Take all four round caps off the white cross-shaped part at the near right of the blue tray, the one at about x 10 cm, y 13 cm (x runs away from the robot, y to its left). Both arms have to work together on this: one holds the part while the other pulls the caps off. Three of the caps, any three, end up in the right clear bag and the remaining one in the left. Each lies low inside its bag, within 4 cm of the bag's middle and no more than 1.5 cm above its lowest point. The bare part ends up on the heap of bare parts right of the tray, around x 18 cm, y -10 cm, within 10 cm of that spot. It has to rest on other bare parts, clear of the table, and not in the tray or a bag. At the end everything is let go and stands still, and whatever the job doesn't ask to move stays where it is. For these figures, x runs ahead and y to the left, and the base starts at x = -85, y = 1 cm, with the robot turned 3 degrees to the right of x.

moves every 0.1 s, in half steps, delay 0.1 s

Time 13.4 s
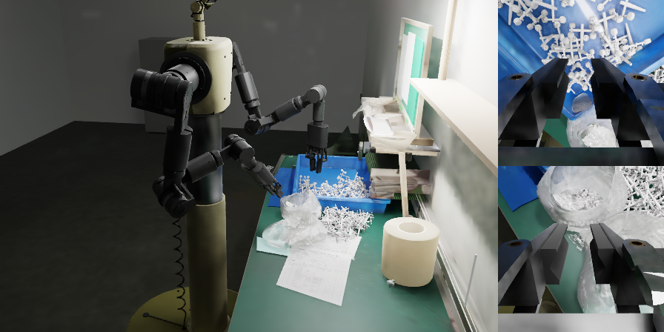C520 R527676662547574548571500430020e434636578 L573677726500600500568500427020e514626738 E500545

hold
L506514499500502500500
L512526498
L522552497502504500500
L532572495e507502533
L526574498500504500500e508502537
L518570501
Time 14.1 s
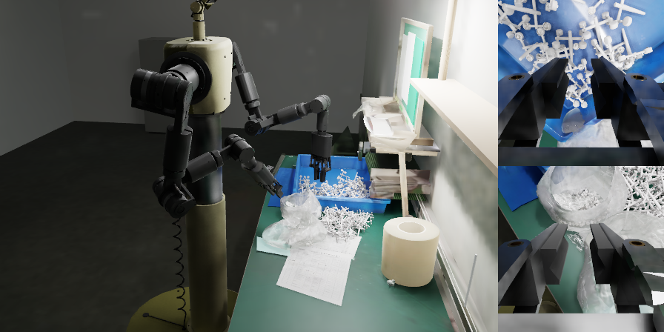C520 R527676662547574548571500430020e434636578 L578688725501600500567500425020e515627741 E500545

L510548500
L504528499
L498512500
Le504498512
Le506498511
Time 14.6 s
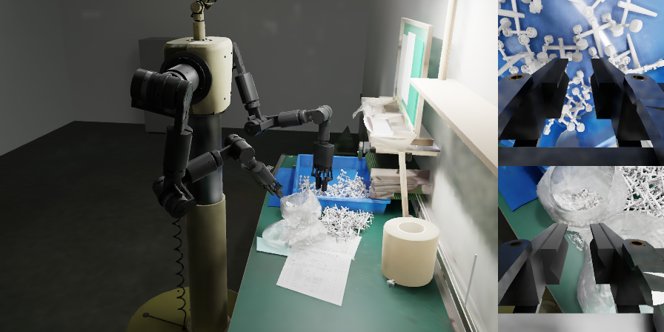C520 R527676662547574548571500430020e434636578 L580698725501600500566500425020e514627744 E500545

hold
hold
hold
L502504500
L502508502
L500516502
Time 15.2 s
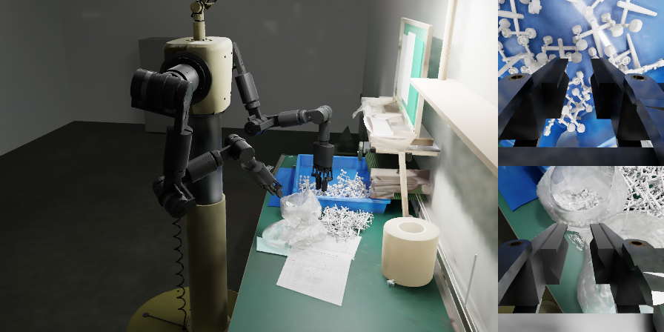C520 R527676662547574548571500430020e434636578 L580698724501600500565499424020e515628746 E500545

L498522502
L498522502
L500520500e504498515
L500514500e507498517
L500510502
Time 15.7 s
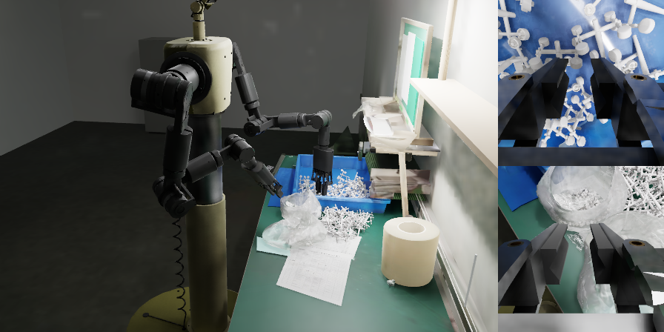C520 R527676662547574548571500430020e434636578 L580703725501600500565499424020e514628747 E500545

L500504502500500500495
L500500500500500502495
L500498500500500502492
L500498500500500500494
L500500500500500500495
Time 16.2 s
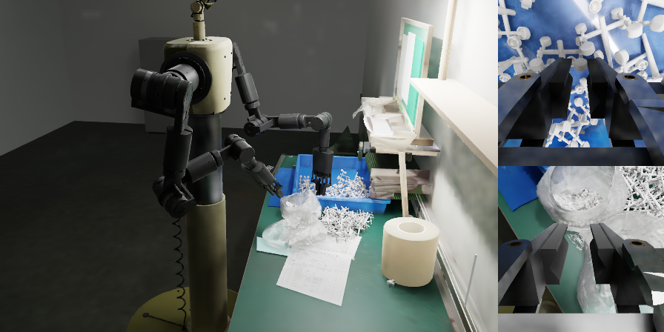C520 R527676662547574548571500430020e434636578 L580705725500600500565501424011e515628748 E500545

L500500500500500500495
L500498500500500500495
L500500500500500500495
L500500500500500500495
L500496498500500500506
L499496496
L500488490
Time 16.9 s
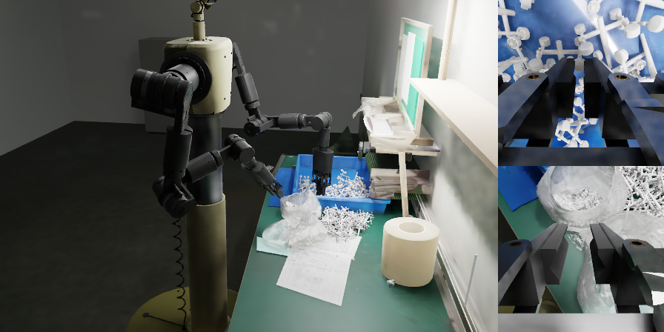C520 R527676662547574548571500430020e434636578 L580705725500600500565501424007e515628748 E500545

L500482486
L497474484
L495470483
L495460481
L495452481e512492500
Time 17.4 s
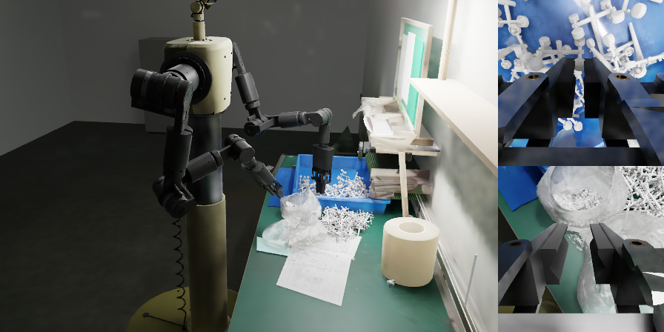C520 R527676662547574548571500430020e434636578 L579699722499600500565501424007e516627746 E500545

L497458484e515492506
L498470490
L499484494
L500496498
hold
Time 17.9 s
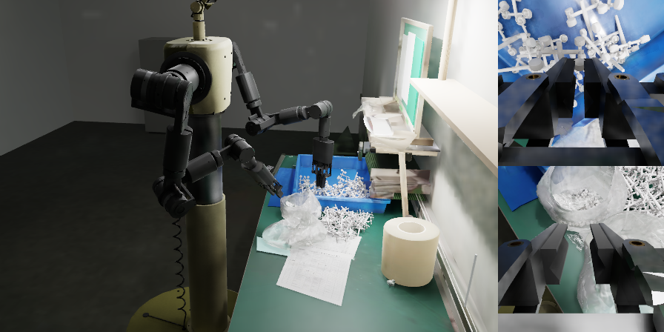C520 R527676662547574548571500430020e434636578 L578691719500600501565501424007e518626745 E500545

hold
L489486494
L478476487498498500500
L454458475496496503500
L434442464497496505500
L421448446497496505500e480508473
